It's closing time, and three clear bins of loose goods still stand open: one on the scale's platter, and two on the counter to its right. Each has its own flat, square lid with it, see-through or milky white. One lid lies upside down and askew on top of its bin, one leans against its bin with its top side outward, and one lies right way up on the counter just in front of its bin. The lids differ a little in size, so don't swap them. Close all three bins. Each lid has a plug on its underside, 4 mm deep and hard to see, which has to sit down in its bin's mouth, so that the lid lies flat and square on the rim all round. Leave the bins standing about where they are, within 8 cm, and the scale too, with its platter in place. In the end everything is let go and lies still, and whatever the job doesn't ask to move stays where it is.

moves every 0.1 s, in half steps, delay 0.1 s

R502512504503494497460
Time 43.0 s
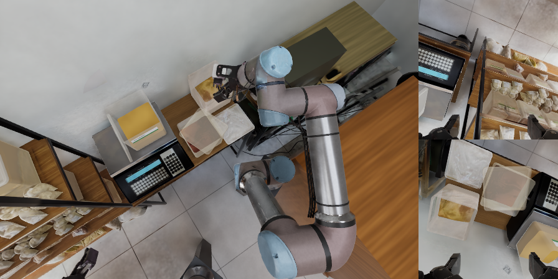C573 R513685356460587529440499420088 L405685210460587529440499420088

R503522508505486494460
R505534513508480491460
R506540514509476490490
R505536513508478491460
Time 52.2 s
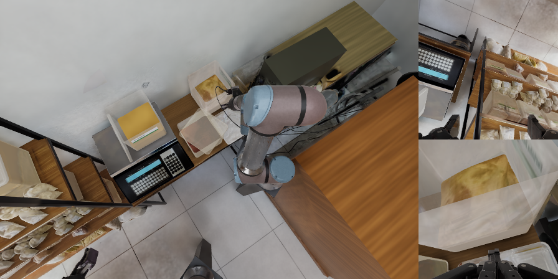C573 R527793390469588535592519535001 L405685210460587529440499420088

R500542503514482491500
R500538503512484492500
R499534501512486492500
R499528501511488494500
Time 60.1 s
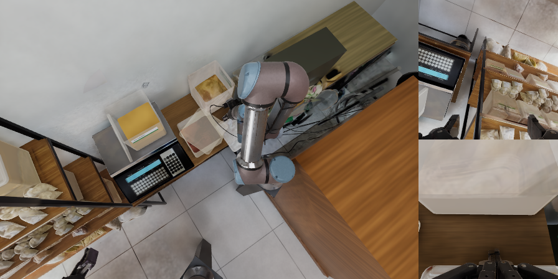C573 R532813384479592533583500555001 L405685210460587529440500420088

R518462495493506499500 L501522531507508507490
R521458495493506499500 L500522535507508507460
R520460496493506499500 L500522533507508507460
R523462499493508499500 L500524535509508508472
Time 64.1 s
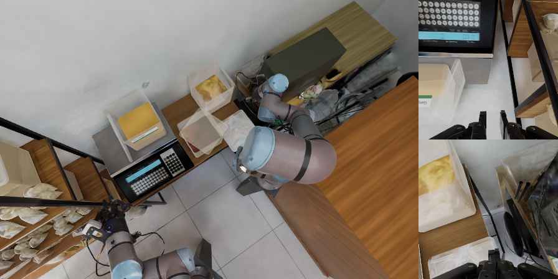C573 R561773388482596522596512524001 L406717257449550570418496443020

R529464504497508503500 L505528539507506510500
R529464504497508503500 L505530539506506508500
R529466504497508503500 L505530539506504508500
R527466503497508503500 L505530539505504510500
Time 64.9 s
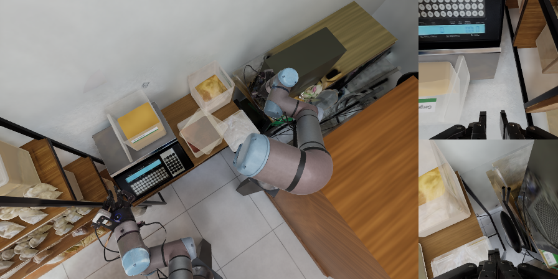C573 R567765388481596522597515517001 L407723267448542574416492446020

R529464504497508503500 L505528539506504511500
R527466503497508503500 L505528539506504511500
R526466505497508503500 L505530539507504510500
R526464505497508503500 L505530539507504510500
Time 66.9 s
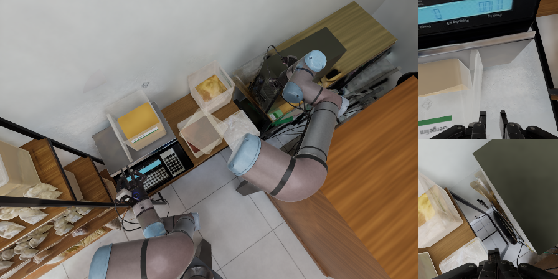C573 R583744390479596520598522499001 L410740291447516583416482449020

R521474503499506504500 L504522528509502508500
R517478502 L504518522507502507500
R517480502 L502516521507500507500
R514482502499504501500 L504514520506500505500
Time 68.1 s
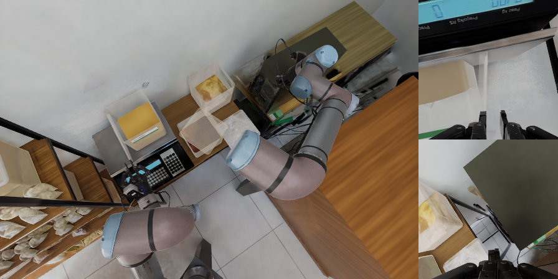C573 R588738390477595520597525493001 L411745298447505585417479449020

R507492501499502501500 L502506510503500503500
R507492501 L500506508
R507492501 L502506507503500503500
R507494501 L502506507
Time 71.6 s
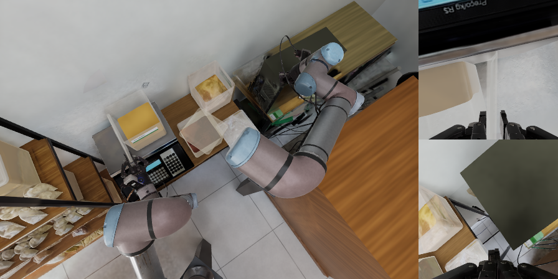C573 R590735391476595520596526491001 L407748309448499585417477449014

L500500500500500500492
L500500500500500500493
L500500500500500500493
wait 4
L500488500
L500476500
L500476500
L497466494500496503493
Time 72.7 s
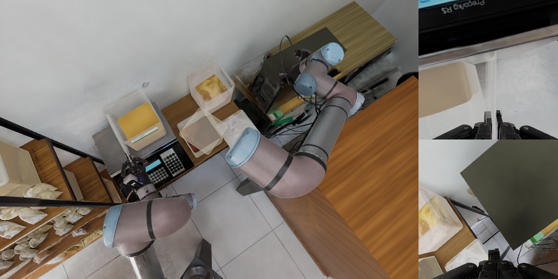C573 R590735391476595520596526491001 L407748309448500585417477449008

L494462492499494507493
L492456488499490510493
L492452488499490513493
L491450486499488516493
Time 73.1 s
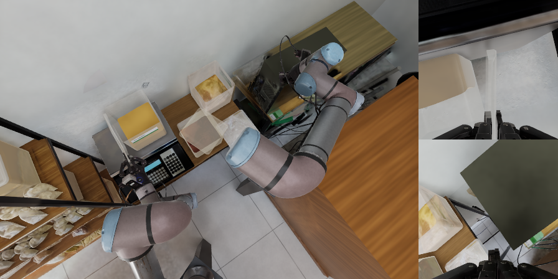C573 R590735391476595520596526491001 L406744308446499584419474447008

L489450485499488516493
L494450486497488519493
L495448487494488522493
L500448489491490524493
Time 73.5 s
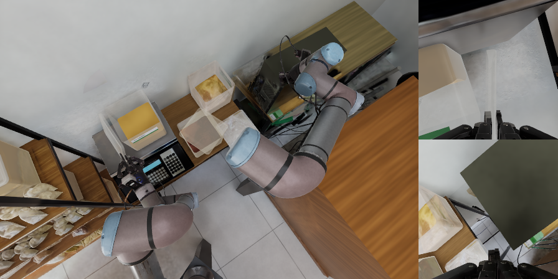C573 R590735391476595520596526491001 L405738306442496581424469444008

L501446490490490526493
L501458493491492522493
L507458495488492525493
L510458498484492529493
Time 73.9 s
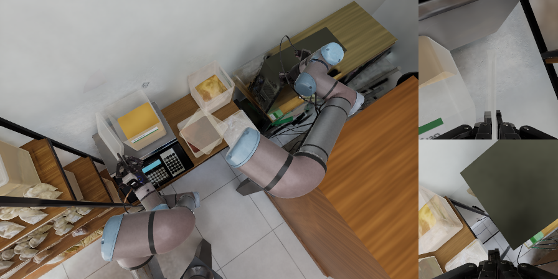C573 R590735391476595520596526491001 L405733305439493579430459442008

L514456499482494532493
L520456505478494536493
L523456507473496538493
L523460510476496535493
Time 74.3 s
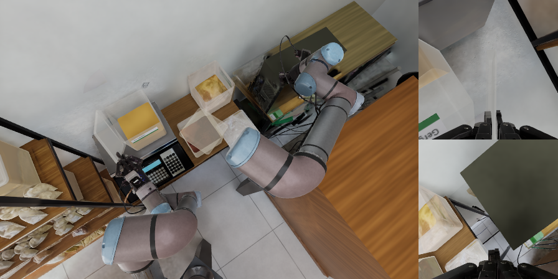C573 R590735391476595520596526491001 L406728305438491578437446444008

L526462513475498536493
L528464514473498538493
L528468514476498535493
L529468516475500536493
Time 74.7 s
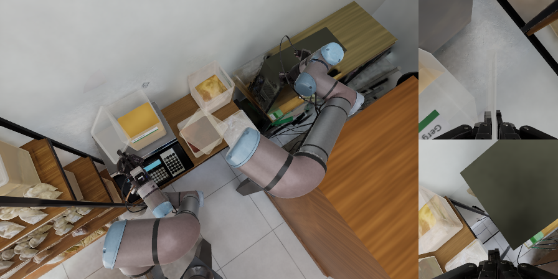C573 R590735391476595520596526491001 L409724307438490578448431450008

L531468520473500538493
L529470519473500535493
L531470523473500535493
L532472524473500535493
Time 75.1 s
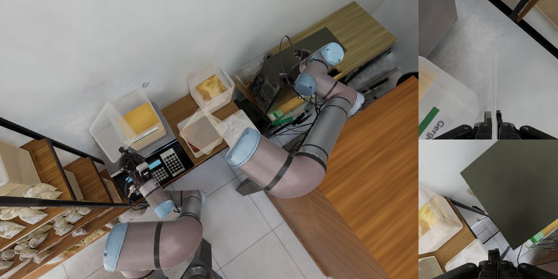C573 R590735391476595520596526491001 L412721309440490579459419458008

L534474525473502535493
L535476527475502534493
L537480531473502532493
L538482532474502531493
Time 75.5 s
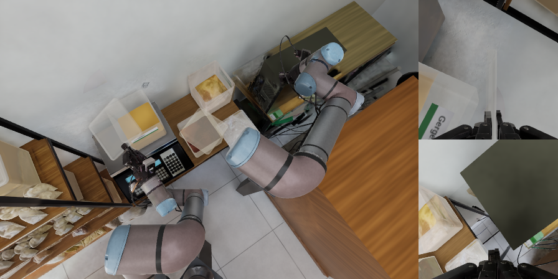C573 R590735391476595520596526491001 L416718312441491580472409469008

L532486527479502526493
L532492527480502522493
L532496527480502519493
L534500528481502518493
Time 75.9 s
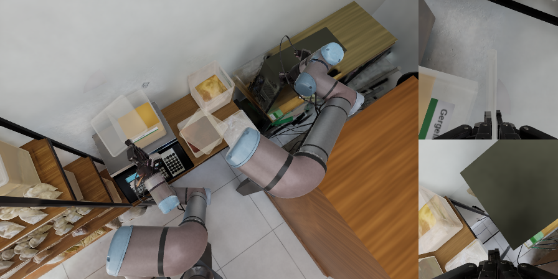C573 R590735391476595520596526491001 L420717315443492582482404478008

L534502528481502518493
L532502527482504516493
L526502521485504513493
L523504519486504509493
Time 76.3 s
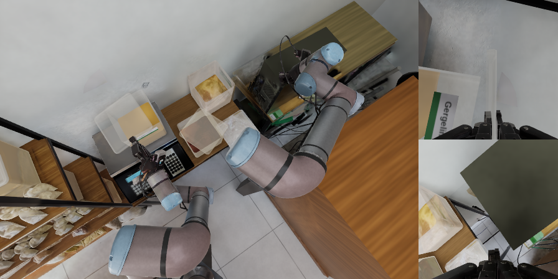C573 R590735391476595520596526491001 L423718318444495583489401487008

L522504517488502508493
L521504516489502506493
L521504516492502506493
L518504513492502506493
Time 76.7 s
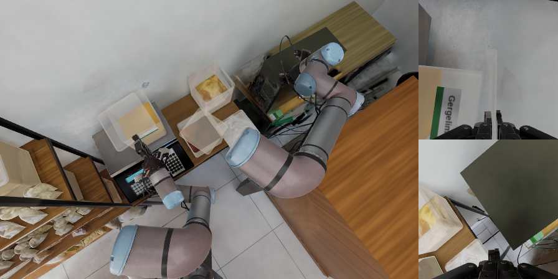C573 R590735391476595520596526491001 L426719321445498584493401493008

L516504512493502505493
L516504512493502505493
L515504511494502503493
L513502509494502503493
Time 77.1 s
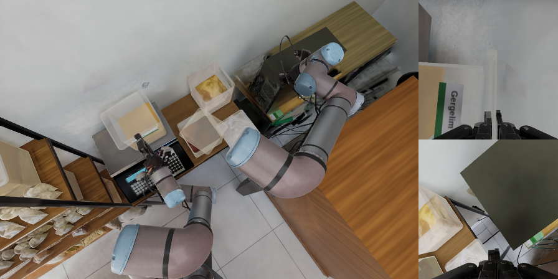C573 R590735391476595520596526491001 L428720322446499584495400496008

L512502508
L512500508496502502493
L510500507
L510498507497502503493
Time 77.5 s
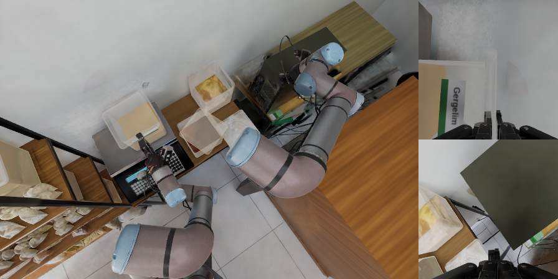C573 R590735391476595520596526491001 L429721323446501584496400499008

L509498505
L509498505497502503493
L507500507
L507500507
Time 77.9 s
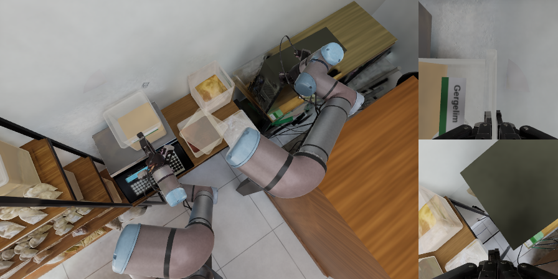C573 R590735391476595520596526491001 L430721324447502585497400500008

L507500507496502502493
L509500505
L509502505
L509500505
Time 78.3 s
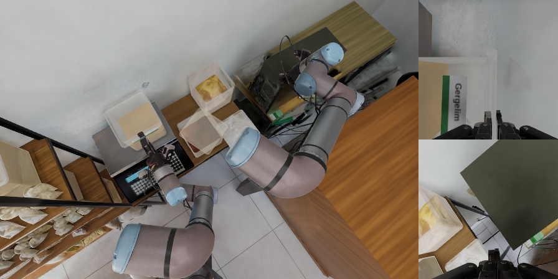C573 R590735391476595520596526491001 L430722324447503585498400502008

L509498505497500503493
L507498504
L506498503
L504498501
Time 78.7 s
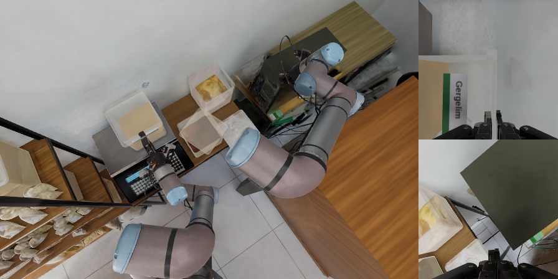C573 R590735391476595520596526491001 L431722325447503585498400503008

L503496500
L501496501
hold
hold
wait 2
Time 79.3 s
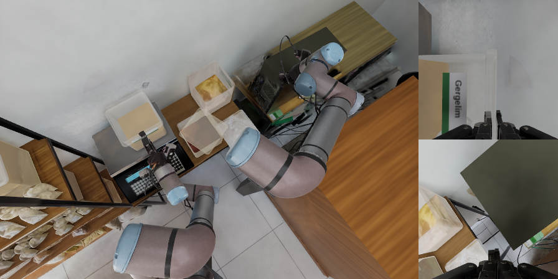C573 R590735391476595520596526491001 L431722325447503585499400503008

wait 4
L500508500501502499493
L500514500500504497493
L500518500
L499524499
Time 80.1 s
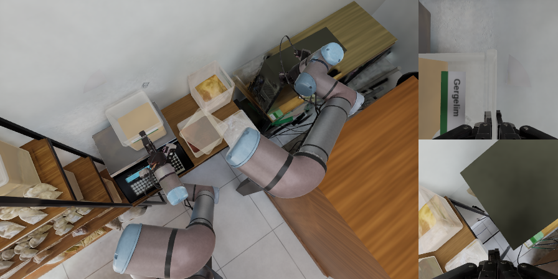C573 R590735391476595520596526491001 L432722325448503585499400502008

L499520499
L499514499
L499510499500500500514
L499508499500500500514
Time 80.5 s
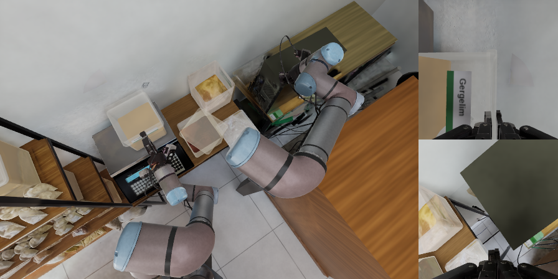C573 R590735391476595520596526491001 L432723325449503586498400503008

L499506499500500500514
L497506500500500500514
L497504500500500500506
L497504500
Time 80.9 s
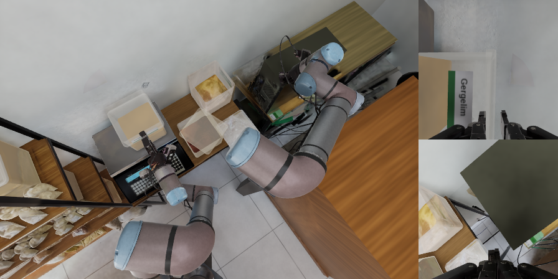C573 R590735391476595520596526491001 L432724325449503586498400502022

hold
hold
hold
hold
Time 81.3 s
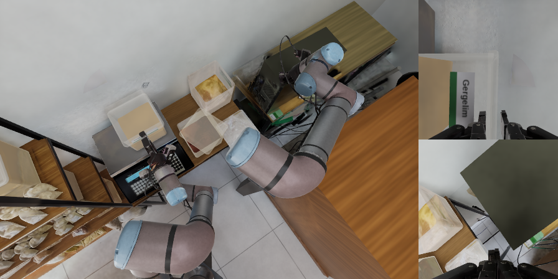C573 R590735391476595520596526491001 L431725325449503586498400502021

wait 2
L504498496493500496500
L507498490487500493500
L509498484484500491500
L512498484483500489500
L512500484483500489500
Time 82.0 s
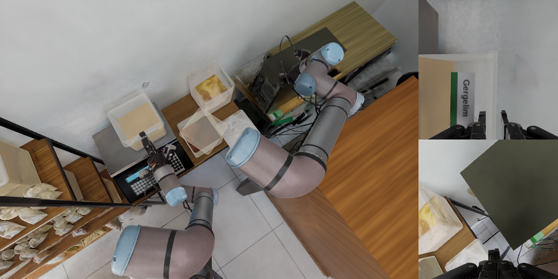C573 R590735391476595520596526491001 L432724325449508586496400507021

L511500485483498489500
L511500485484498491500
L509500487484498491500
L509500487487500491500
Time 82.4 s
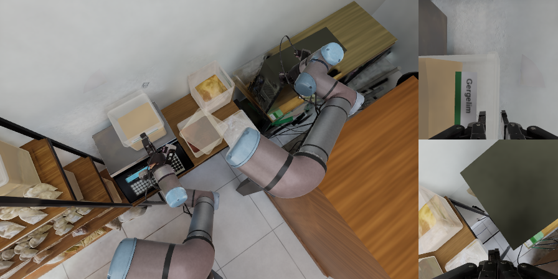C573 R590735391476595520596526491001 L433724323449516584491401514021

L508500488488500492500
L507500490490500493500
L507500490491500495500
L507500493491500495500
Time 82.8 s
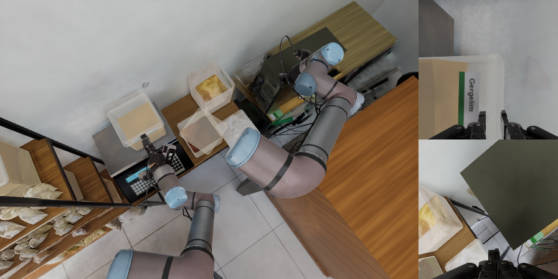C573 R590735391476595520596526491001 L434725322449522583488403519021

L507500493491500495500
L507500493491500495500
L507500493491500495500
L508500491491500495500
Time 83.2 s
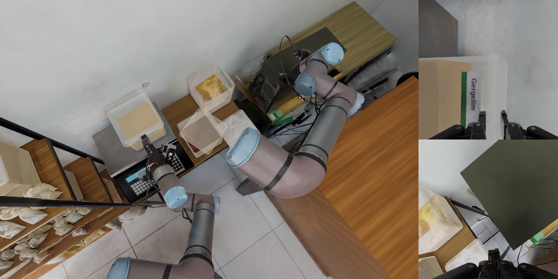C573 R590735391476595520596526491001 L434725321450526582486404522021

L508500491491500495500
L508500491491500495500
L507500493491500495500
L507500493491500495500
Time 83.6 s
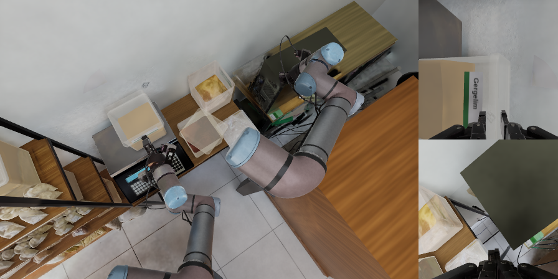C573 R590735391476595520596526491001 L435725320450530581484405526021

L505500494493500496500
L504500496
L503500497
hold
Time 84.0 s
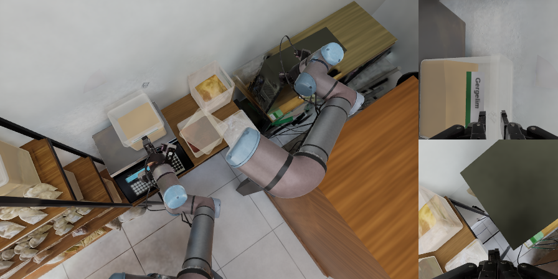C573 R590735391476595520596526491001 L435725319451534580482406529021

hold
hold
hold
hold
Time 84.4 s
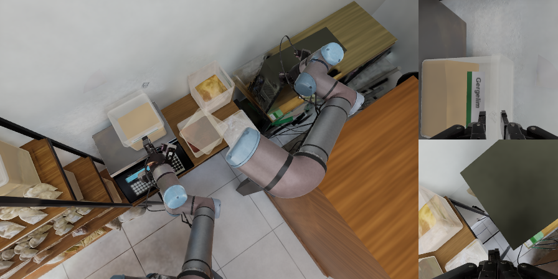C573 R590735391476595520596526491001 L436725319451534580482406529021

hold
L505498507500500500479
L508498512500500500479
L506498514500500500479
L503500514
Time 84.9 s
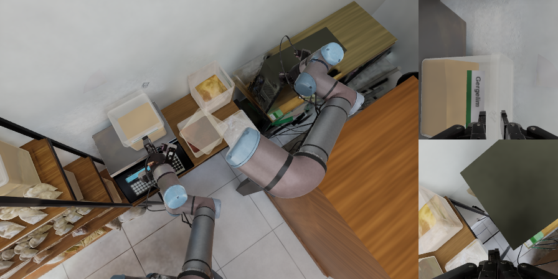C573 R590735391476595520596526491001 L436724319451534580482406529015

L500500511500500500492
L496500513
L491500516
L489500517
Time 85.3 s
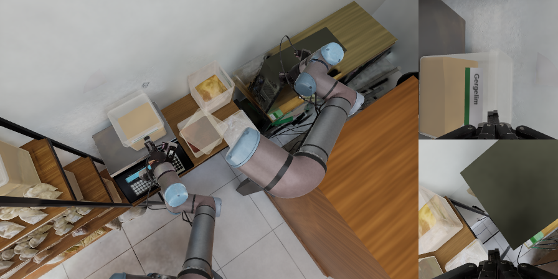C573 R590735391476595520596526491001 L436724321451534580482406529000

L488500516
L488500516
L488500516
L488500513
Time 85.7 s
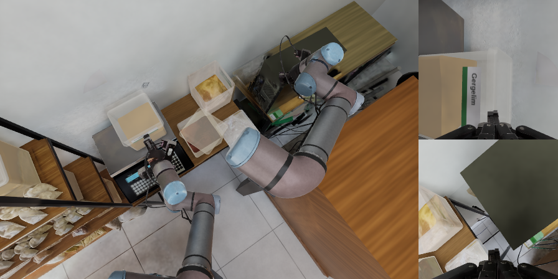C573 R590735391476595520596526491001 L435724323451534580482406529000

L488500513
L489500512
L489500512
L491500510
